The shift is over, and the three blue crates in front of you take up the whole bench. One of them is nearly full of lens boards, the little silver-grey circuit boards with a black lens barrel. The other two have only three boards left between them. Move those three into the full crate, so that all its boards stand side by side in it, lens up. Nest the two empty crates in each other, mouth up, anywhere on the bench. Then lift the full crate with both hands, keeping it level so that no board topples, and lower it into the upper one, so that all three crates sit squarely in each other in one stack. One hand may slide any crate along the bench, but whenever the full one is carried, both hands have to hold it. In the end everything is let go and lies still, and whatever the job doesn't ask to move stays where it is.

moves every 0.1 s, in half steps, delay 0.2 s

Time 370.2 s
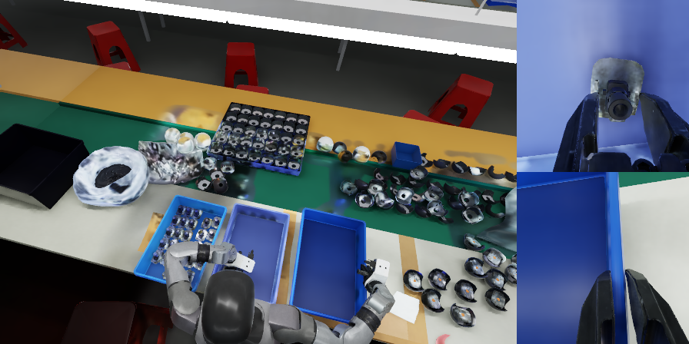C552 R606744337505560579597517481011e570712274 L486773339514599492463498407030e441711330

L500500500500500498484
L500500500500500500486
L500500500500500500486
L500500498500500500486
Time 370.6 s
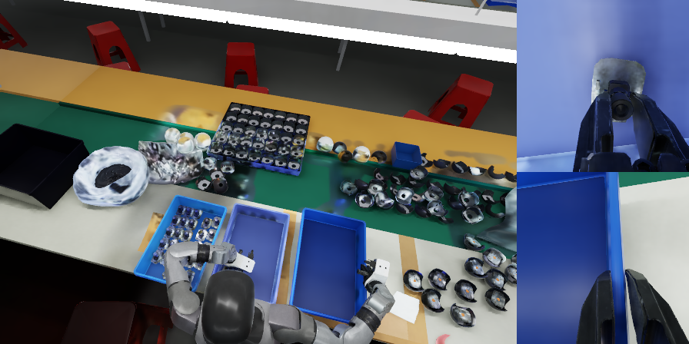C552 R606744337505560579597517481011e570712274 L486773339514599492463498407016e441711330

hold
hold
hold
hold
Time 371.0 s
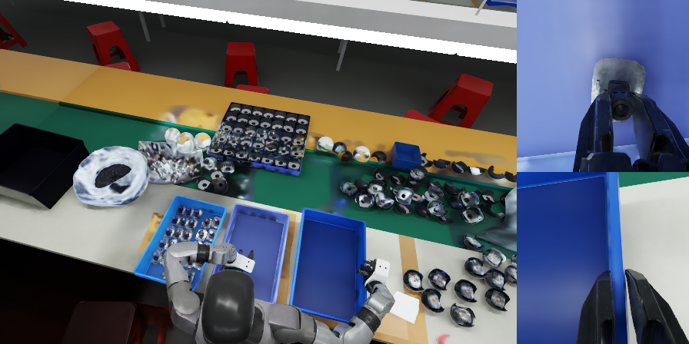C552 R606744337505560579597517481011e570712274 L486773339514599492463498407016e441711330

R496500500498500500490 L500488500
R492500503496500500490 L500476500
R490500503 L500466502
R488498505496498500490 L502462504
R490496505 L500462502
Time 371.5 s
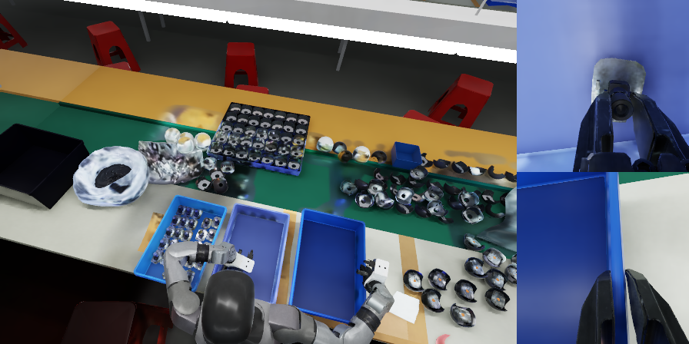C552 R605745337505562578597516480011e570712274 L485771339514599492463498407016e440710330

R488498505494498501490 L500462502
R488498505 L498462504
R488498505494498499490 L498462504
R490498503 L498468504
